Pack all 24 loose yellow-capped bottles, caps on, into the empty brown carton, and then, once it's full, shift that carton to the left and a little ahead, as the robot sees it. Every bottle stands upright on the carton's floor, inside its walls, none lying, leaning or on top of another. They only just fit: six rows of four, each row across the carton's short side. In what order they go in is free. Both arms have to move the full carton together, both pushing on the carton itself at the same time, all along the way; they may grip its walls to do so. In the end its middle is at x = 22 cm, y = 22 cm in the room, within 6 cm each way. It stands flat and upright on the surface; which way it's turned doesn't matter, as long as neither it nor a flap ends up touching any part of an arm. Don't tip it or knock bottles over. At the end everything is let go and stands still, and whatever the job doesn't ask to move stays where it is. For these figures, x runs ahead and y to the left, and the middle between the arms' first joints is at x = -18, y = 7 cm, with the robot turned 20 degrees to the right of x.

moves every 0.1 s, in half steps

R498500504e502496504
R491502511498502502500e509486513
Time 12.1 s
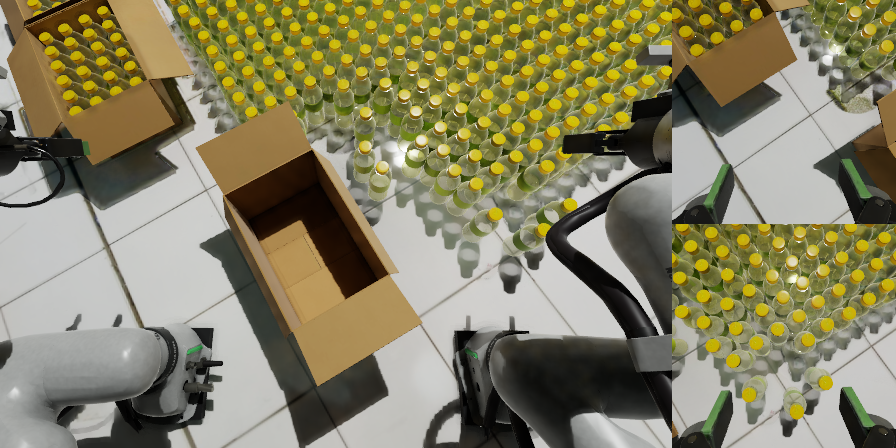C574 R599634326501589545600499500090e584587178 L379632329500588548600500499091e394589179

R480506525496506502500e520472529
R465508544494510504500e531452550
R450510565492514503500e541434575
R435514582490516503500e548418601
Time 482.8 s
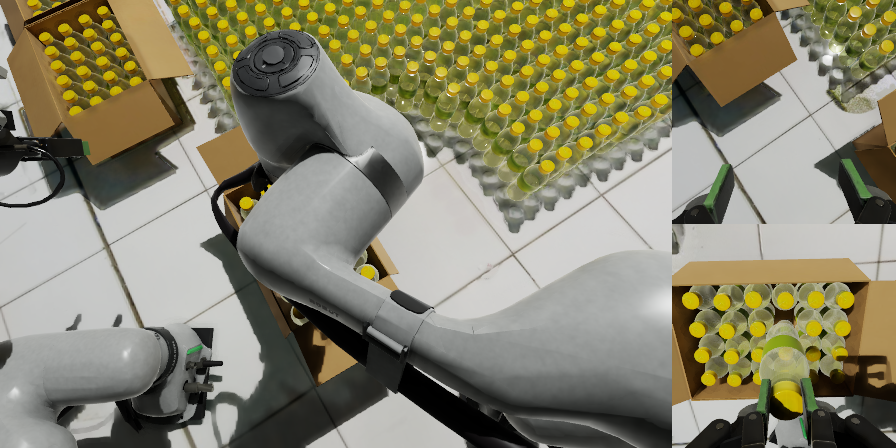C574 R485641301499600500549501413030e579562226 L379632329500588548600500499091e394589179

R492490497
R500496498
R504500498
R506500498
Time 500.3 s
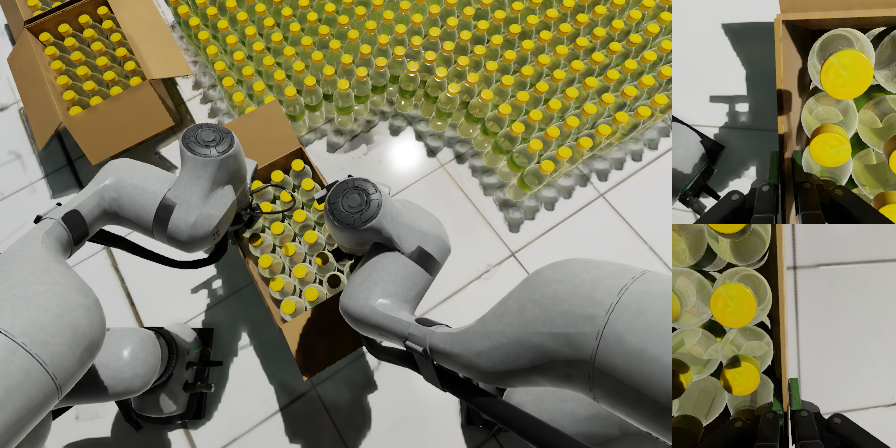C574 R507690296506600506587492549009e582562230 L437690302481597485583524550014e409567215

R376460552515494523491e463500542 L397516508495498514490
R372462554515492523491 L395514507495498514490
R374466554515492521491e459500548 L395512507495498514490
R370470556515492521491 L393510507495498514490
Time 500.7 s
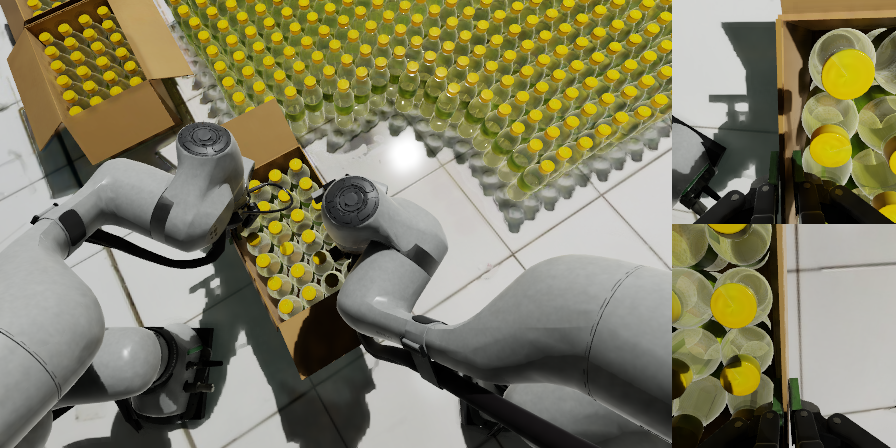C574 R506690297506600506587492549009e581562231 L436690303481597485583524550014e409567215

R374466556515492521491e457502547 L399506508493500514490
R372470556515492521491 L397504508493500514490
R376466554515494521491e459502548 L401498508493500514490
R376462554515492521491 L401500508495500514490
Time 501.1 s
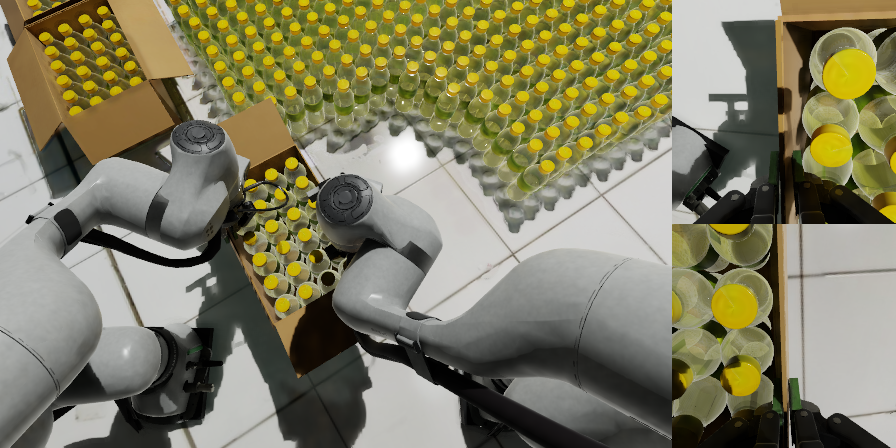C574 R504690298506600506586492550009e580562233 L433690304481597485583524551014e409567215

R380466553515494521491 L405498506495498514490
R383464551515494521491e465502540 L408500504495500514490e512504497
R380464553515494521491 L404504504495498514490
R383460551513494521491 L406504504493500514490
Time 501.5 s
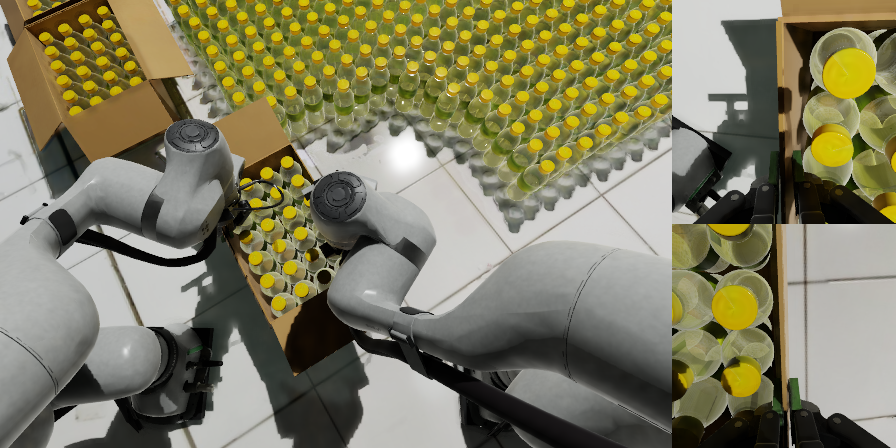C574 R501690299505600506586492550009e578562235 L431690304481597485582524551014e409567215

R387456547513494519491 L412506502493500512490
R387454547513494519491 L410510502493500512490e512502505
R385454549513494519491 L406512502493500512490
R385458547515494519491 L408516500493500512490
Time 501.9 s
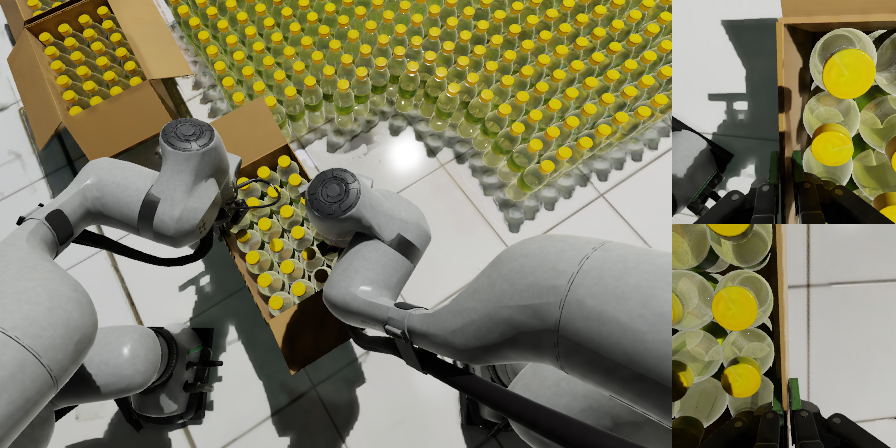C574 R500690300505600506586493550009e577562236 L430690305481597485582524552014e409567214

R389458547515494519491e472504530 L410514500493500512490
R385460549515492519491 L408514500493500512490
R385458549515492519491 L406518500493500512490
R389456547513494519491e472504530 L410520498493500512490
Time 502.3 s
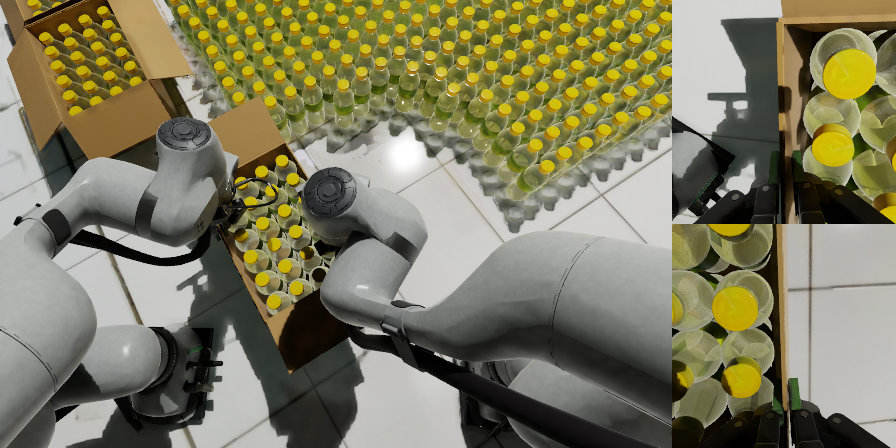C574 R498690300505600506586492551009e577562237 L428690305481597485582524552014e409567214

R387458549515492519491 L406522498493498512490
R387456549515494519491e470504532 L406526498493498512490
R385460551515492519491 L402528498493498512490e513498515
R381460551515492521491 L400528498493498512490
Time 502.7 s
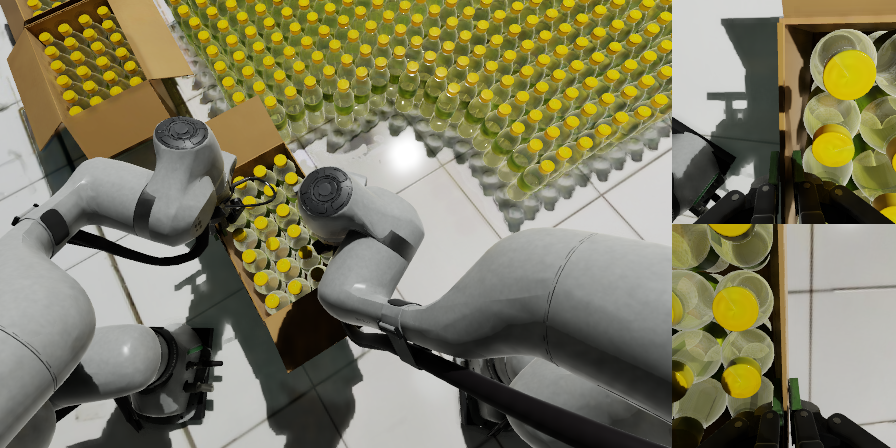C574 R498690301506600506586492551009e576562238 L427690305481597485582524553014e410567214

R383458551513494521491 L400530498493500512490
R383460551513494521491 L400528498493500512490e513498517
R381460551513494521491 L398526498493498512490
R381462551515494521491 L400522498493498512490e515500513
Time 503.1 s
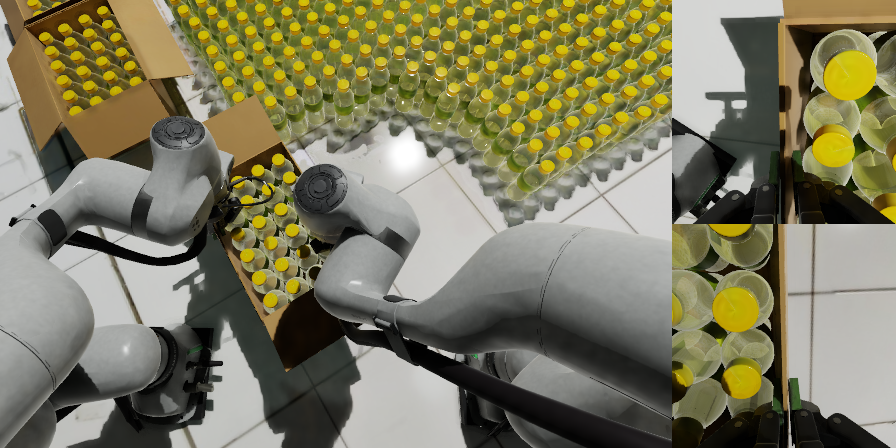C574 R496690301506600506585492552009e575562239 L426690306481597485581524553014e410568214

R379462550515492521491 L398524498493500512490
R383466551515494521491 L402518498493500512490
R380468553515492521491e463508542 L400518498493500512490e515500513
R376468552515492521491 L396522497493500512490
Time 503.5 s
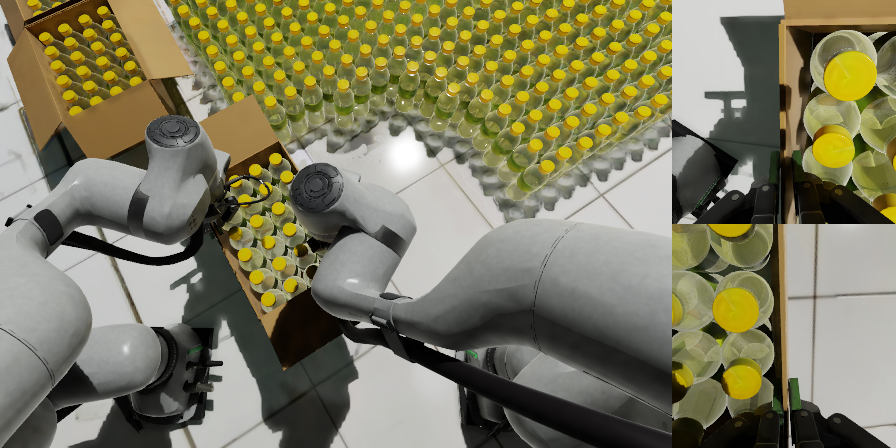C574 R495690302506600506585492552009e574562240 L424690306482597485581523554014e410568214

R378472552515492521491 L400520498493500514490
R385466549513494521491 L404522496491500511490e515498515
R381464549513494521491 L402520496491500511490
R383466549513494521491 L402524496491500511490
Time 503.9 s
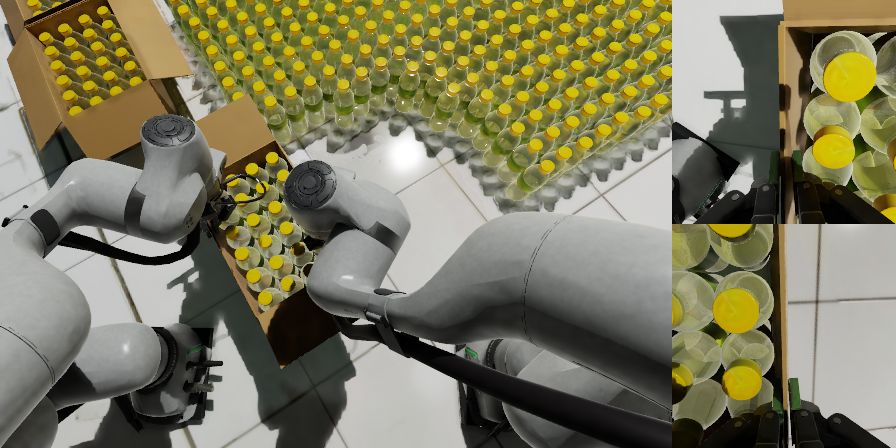C574 R493690303506600506585491552009e573562242 L423690307482597486581523554014e410568214

R383464549515494521491 L400526494491498511490e515498519
R381462549515494523491 L398526494491498511490
R379458548515492523491e470508534 L396530493491498511490e515496523
R375460550515492523491 L392532493491498511490
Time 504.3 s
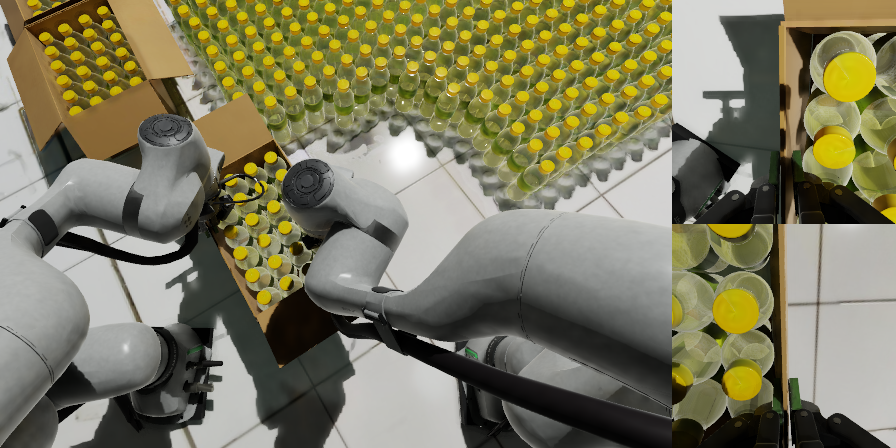C574 R492690304506600506585492553009e572562243 L422690307482597486581523554014e410568214

R377464550515492521491 L394532493491498511490
R379460548515492523491 L392536491491498511490e516496527
R375464550515492523491 L390534493491498511490
R375464550513494523491 L392534493491500511490e516496527
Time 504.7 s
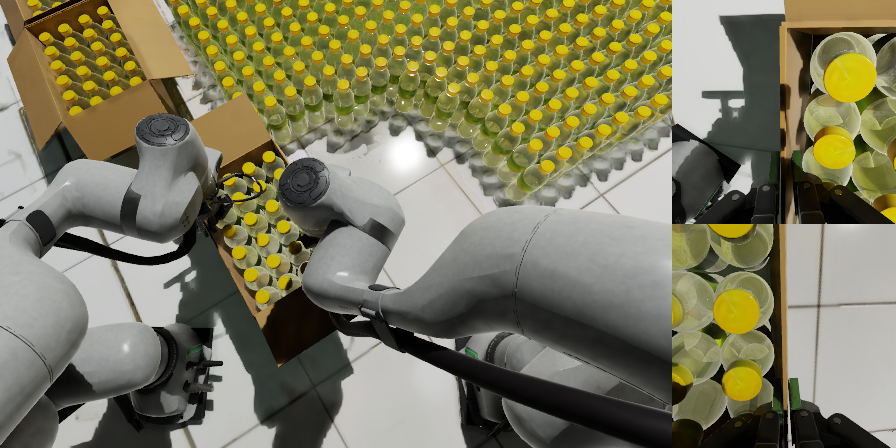C574 R491690304506600506584491553009e571563244 L421690308482597486580523555014e410568214

R373466550515492523491 L390532493491498511490
R375464550515494523491 L392526493489500513490e519496523
R373460550515492523491 L390524493489500513490e519498523
R371462550515492523491 L390524493489500513490e519498523
